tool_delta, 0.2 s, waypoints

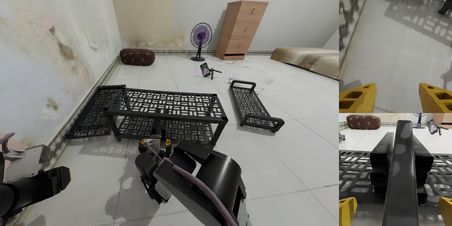R -51 468 327, 7 11 99, 100 -4 -7, 93. L -336 370 117, -23 82 52, 92 0 40, 47. Camera 547, 2 65 76, 100 -3 0

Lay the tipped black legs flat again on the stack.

R517503485498503505501 L500500500501500500499
